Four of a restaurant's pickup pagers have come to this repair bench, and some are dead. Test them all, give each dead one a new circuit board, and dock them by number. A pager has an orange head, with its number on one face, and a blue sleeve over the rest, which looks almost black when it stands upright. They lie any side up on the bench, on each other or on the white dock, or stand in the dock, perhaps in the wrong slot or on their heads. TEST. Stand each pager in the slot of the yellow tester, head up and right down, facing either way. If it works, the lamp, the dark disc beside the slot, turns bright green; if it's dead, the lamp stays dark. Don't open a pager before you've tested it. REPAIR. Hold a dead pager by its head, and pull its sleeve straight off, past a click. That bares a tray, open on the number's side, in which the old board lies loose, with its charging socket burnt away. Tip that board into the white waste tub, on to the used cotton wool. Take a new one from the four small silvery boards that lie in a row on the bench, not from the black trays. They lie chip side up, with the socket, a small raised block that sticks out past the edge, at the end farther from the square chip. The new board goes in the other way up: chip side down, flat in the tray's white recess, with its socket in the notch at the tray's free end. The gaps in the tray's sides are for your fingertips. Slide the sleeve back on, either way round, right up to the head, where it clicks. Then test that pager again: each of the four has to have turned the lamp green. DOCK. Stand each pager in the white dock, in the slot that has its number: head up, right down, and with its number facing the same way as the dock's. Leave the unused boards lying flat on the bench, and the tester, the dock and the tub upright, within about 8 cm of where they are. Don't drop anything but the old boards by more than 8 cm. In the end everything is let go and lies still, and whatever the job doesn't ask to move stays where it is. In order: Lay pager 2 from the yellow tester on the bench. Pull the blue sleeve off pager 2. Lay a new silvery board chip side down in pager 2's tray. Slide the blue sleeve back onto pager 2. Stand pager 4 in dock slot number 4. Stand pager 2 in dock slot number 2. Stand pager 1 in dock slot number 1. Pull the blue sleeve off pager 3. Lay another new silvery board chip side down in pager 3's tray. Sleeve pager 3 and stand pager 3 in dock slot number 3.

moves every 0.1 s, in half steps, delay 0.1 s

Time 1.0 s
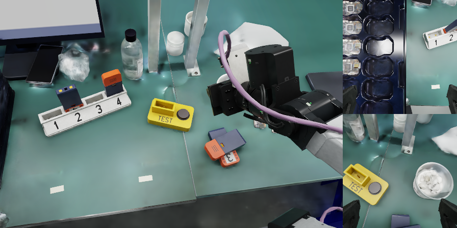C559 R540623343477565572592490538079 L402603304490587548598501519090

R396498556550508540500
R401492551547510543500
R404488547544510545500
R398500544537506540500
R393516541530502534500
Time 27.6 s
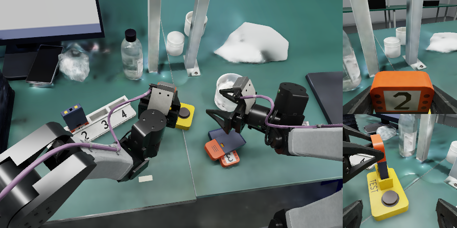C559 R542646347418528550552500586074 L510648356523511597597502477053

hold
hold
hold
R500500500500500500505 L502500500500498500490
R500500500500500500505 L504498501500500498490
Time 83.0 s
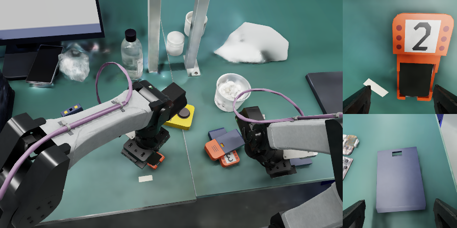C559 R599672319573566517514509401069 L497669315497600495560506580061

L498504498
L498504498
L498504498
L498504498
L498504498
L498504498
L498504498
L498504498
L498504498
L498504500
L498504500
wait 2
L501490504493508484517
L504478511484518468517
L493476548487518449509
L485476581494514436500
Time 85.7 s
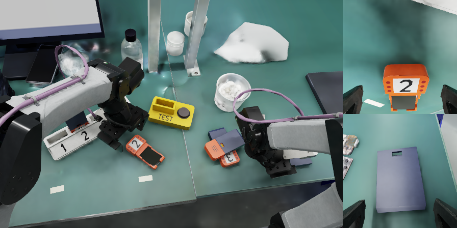C559 R599672319573566517514509401069 L486670327521597487561498579078

L510496502
L506496499
hold
hold
hold
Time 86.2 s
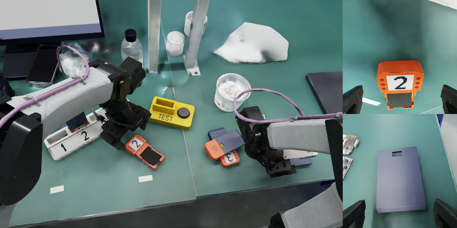C559 R599672319573566517514509401069 L488670327523597488561496579078

hold
R502500509498494498510 L502502498
R507500520499486496510 L505508497498500500500
R516506521495484495506 L509516496496500499500
R523510519493482493500 L509526494494498501500
R526516513491488494500 L507536493493498503500
R525520507491492494500 L507546493491498504500
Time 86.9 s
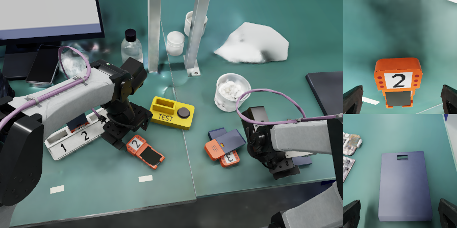C559 R602673320573566519519506402078 L489670327523596488561495579078

R524520502491498496500 L504550491491500504500
R522522492489500496500 L500554490489500506500
R513514494493500497500 L498548491491500506500
R505510495494500497500 L496542491491500504500
R502508498 L495538493491498504500
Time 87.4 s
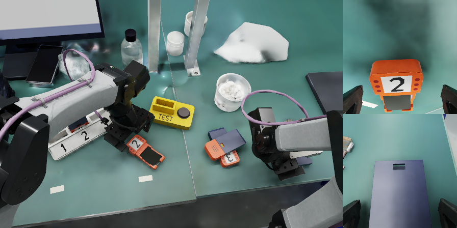C559 R606675320574566516519502402078 L490672327523596487562496578078

R502508498 L496536491491498504500
R502506498 L496536491491498504500
R502506498 L494536491491498504500
R502504500 L496532491491500504500
L495522493495500503500
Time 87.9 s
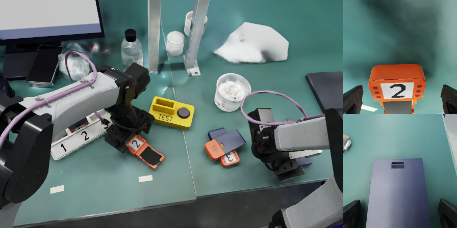C559 R606676319574565515519500402078 L490675326522596485562498579078

L496508497
hold
L500496502
L500496502
L500496502
L500496502
L500496502
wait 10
R500500500500500500460 L500498500500500500460
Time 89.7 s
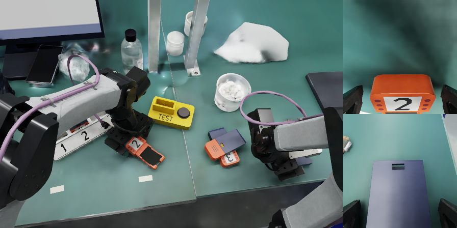C559 R606676320575565515519500402078 L490677325521596483562500579078

R500500500500500500460 L500500500500500500460
R500500500500500500460 L500500500500500500460
R500500500500500500460 L500500500500500500460
R497494493496498501460 L495494495498500502460
R494488487490496500460 L492486490493500503460
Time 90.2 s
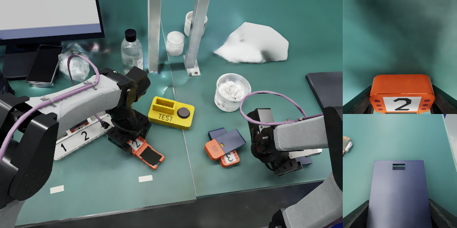C559 R606676320575564515520500402053 L490677325521596483562500579052

R468478478473476511490 L485464495489494506490
R445468469459456521490 L480442498486490510490
R403456476451424536490 L484422521488486508490
R378452477447400543490 L479420535488480508490
R359448484451382544490 L467428536486476510490
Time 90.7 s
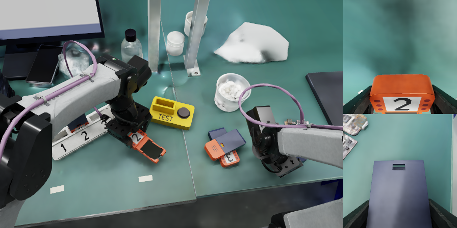C559 R597671318563575522543490410053 L490666328521596484559501580052

R351444490459376543490 L458442529482474511490
R345436501474370540490 L445444520482468511490
R340430509486368540490 L439436521486464508490
R335426510499364536490 L430432517495462503490
R331422513510364534490 L423434518504462499490
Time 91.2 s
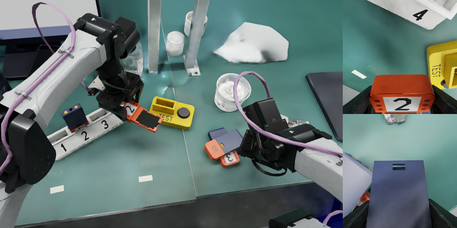C559 R570659318516591538595496468053 L484649340524596489544499590052

R329418513522362533490 L421450489502468498490
R328412517534362535490 L426442474507474497490
R328404519548364536490 L449444470509482498490
R325396520560364538490 L470456476507488497490
R326396518570368540490 L496478487504494499490
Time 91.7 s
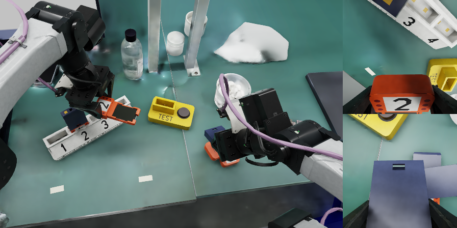C559 R543649319467587538587512547053 L470641335525596492528501596052

R330396517578370541490 L508494489
R342412515568390537490 L513496496
R353422513557410533490 L511492498502500500490
R379438514536444525490 L510488500
R406450515519470518490 L508488500
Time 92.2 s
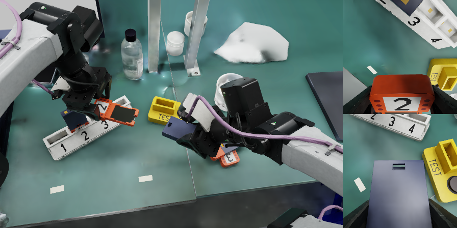C559 R518643321434571524538503593053 L470641333525597492526502597052

R434454514514486515490 L504488501
R451456513510494514490 L504488503
R463460511510496514490 L504488503
R468462510510496514490 L504488503
R471462511510496514490 L502490500
